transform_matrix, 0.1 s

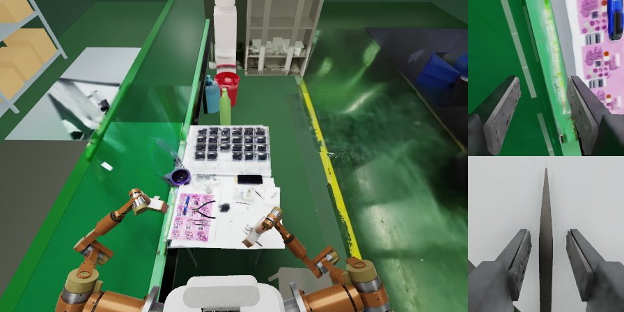R 352 -128 14, 18 20 -96, 75 -66 0, 23. L 461 364 124, 20 -5 -98, -26 -96 0, 30. Camera -77 -18 1234, 63 -2 -78, -3 -100 1
right matrix: 0.636 0.751 0.176 0.352 0.724 -0.660 0.200 -0.128 0.267 0.001 -0.964 0.014; gripper: 0.023
left matrix: 0.944 -0.264 0.197 0.461 -0.259 -0.964 -0.053 0.364 0.204 -0.001 -0.979 0.124; gripper: 0.030

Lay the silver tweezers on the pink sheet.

right matrix: 0.635 0.752 0.175 0.352 0.726 -0.659 0.198 -0.128 0.264 0.002 -0.964 0.013
left matrix: 0.944 -0.264 0.197 0.461 -0.258 -0.964 -0.055 0.361 0.205 0.001 -0.979 0.122
